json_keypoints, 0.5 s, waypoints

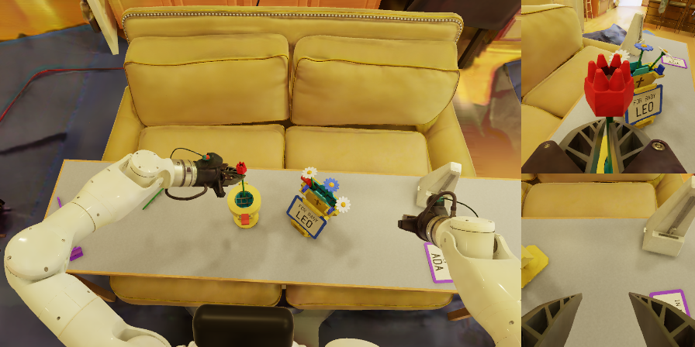R 386 -434 469, 50 -1 -87, -2 -100 0, 44. L 517 52 451, 24 -82 -52, -93 -34 11, 5. Camera 12 -34 1450, 46 2 -89, 4 -100 -1
{"right": {"points": [326.5, -433.3, 573.2, 386.8, -402.4, 469.2, 385.6, -466.0, 469.0]}, "left": {"points": [488.0, 150.2, 513.2, 505.2, 47.5, 452.3, 528.8, 56.2, 449.5]}}

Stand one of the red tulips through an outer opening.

{"right": {"points": [326.6, -433.3, 573.2, 386.8, -401.8, 469.3, 385.7, -466.3, 469.0]}, "left": {"points": [479.6, 149.3, 462.8, 499.6, 47.7, 401.4, 518.3, 54.6, 399.3]}}
